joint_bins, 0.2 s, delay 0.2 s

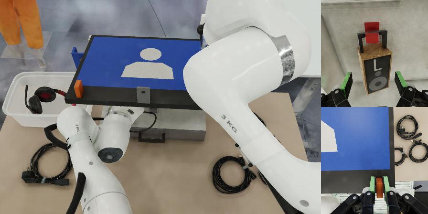R joints 13 -8 15 -84 -3 86 32, 460 -161 465, 21 0 -98, -3 -100 0, 14. L joints 89 -69 -99 -118 2 206 -67, 718 90 190, 98 -3 -18, -3 -100 -1, 80. Camera 24 -54 1009, 58 2 -82, 3 -100 0

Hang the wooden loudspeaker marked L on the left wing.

128 128 128 128 128 128 128 0 138 155 113 136 146 108 137 241
